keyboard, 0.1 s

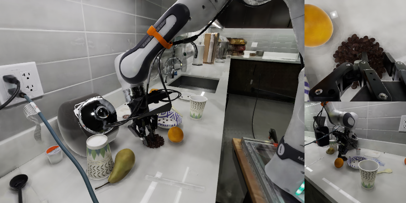R -1 385 500, 32 89 -32, -73 1 -69, 33. Camera 404, 1 40 92, 100 -2 0

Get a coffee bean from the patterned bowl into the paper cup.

> x3
